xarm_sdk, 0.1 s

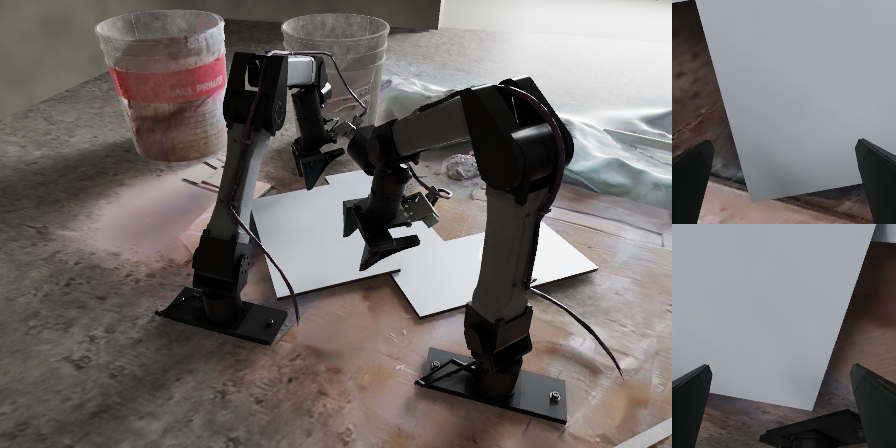R 193 42 63, 11 14 -98, -78 -60 -17, 87. L 410 230 67, -5 -22 -97, -83 -54 17, 87. Camera -530 -154 644, 78 26 -57, 32 -95 0
right.set_servo_cartesian([193.2, 42.5, 63.1, -170.0, 2.3, -52.2])
right.set_gripper_position(850)
left.set_servo_cartesian([410.1, 230.2, 67.2, 170.3, -9.0, -55.4])
left.set_gripper_position(850)

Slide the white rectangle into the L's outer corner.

right.set_servo_cartesian([194.0, 42.4, 57.4, -170.2, 2.6, -52.4])
left.set_servo_cartesian([409.6, 229.2, 60.3, 170.0, -9.0, -55.1])
